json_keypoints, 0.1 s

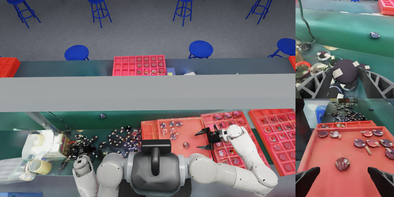R 230 -298 152, 0 82 -58, 100 0 0, 82. L 247 481 92, 80 22 -56, 27 -96 1, 40. Camera -170 23 1340, 53 1 -85, -1 -100 -2
{"right": {"points": [230.7, -395.8, 221.4, 179.2, -297.7, 152.5, 281.3, -297.5, 152.2]}, "left": {"points": [150.7, 454.5, 158.8, 254.8, 451.8, 92.0, 238.8, 509.3, 91.5]}}

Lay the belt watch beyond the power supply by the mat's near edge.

{"right": {"points": [230.5, -395.6, 221.4, 179.0, -297.6, 152.5, 281.4, -297.4, 152.3]}, "left": {"points": [78.0, 449.2, 157.8, 179.0, 440.2, 89.8, 172.8, 484.9, 89.7]}}
